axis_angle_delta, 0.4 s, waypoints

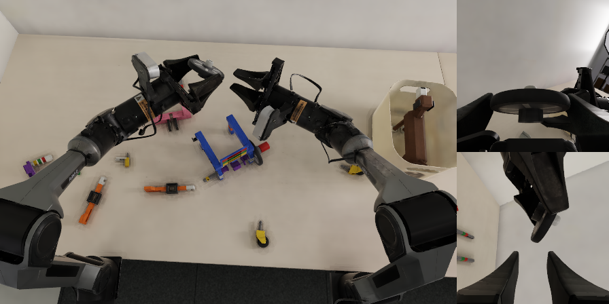R 396 0 286, 46 89 -2, 36 -17 92, 29. L 399 70 316, 64 -77 2, -73 -60 32, 79. Camera -3 0 878, 37 2 -93, 6 -100 0

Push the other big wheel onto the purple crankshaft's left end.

right position: -0.6 0.5 0.6; rotation: 0.60 0.80 -0.07 24.0; gripper: 2.8
left position: 0.0 0.0 0.2; rotation: -0.31 -0.83 0.46 0.8; gripper: 3.9
